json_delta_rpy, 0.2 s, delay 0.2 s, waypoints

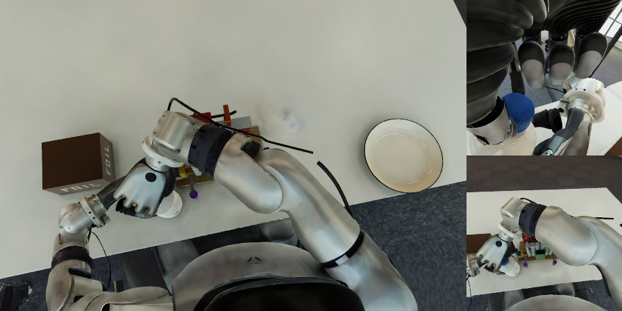R 184 168 150, 10 17 -98, 85 -52 0, 29, tips -6 -70 137, -7 -113 137, 3 -76 82, 19 -75 79, 34 -83 75. L 186 179 65, -36 -76 -53, 86 -49 12, 57, tips -14 64 135, -15 134 131, 1 81 78, 15 83 79, 31 83 74. Camera 83 26 718, 28 -2 -96, -8 -100 0

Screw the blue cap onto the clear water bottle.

{"right": {"position": {"x": -1.7, "y": -2.7, "z": -6.0}, "rotation": {"roll": -1.5, "pitch": -0.7, "yaw": -0.8}, "grip": 0.18, "thumb": {"thumb_x": -0.2, "thumb_y": 0.5, "thumb_z": 0.2}, "index": {"index_x": 0.0, "index_y": -0.1, "index_z": 0.0}}, "left": {"position": {"x": -2.2, "y": -1.9, "z": 1.0}, "rotation": {"roll": 0.9, "pitch": -1.4, "yaw": 32.4}, "grip": 0.50, "thumb": {"thumb_x": -0.2, "thumb_y": -0.8, "thumb_z": 0.1}, "index": {"index_x": 0.0, "index_y": 0.1, "index_z": 0.0}}}
